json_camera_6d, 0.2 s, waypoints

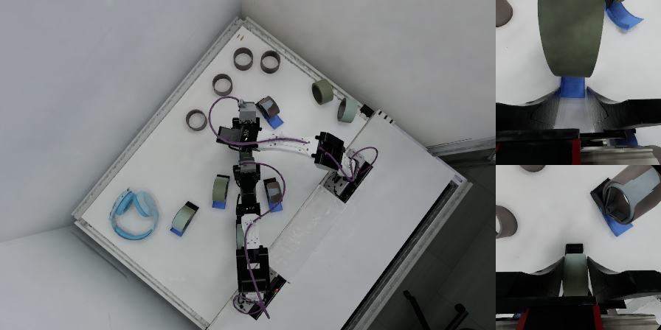R -7 -125 1100, -1 -44 90, 100 -1 1, 48. L -7 -2 1162, -6 -83 55, 100 -8 0, 54. Camera 1184, 1 -7 -100
{"right": {"position": [-0.007, -0.125, 1.100], "rotation": [-0.008, -0.896, -0.445, 1.000, -0.012, 0.006], "gripper": 0.048}, "left": {"position": [-0.007, -0.002, 1.162], "rotation": [-0.042, -0.553, -0.832, 0.997, -0.077, 0.001], "gripper": 0.054}}

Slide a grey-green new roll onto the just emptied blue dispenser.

{"right": {"position": [-0.007, -0.112, 1.059], "rotation": [0.012, -0.893, -0.450, 0.998, -0.015, 0.056], "gripper": 0.075}, "left": {"position": [-0.006, 0.000, 1.138], "rotation": [-0.040, -0.536, -0.843, 0.997, -0.077, 0.001], "gripper": 0.071}}
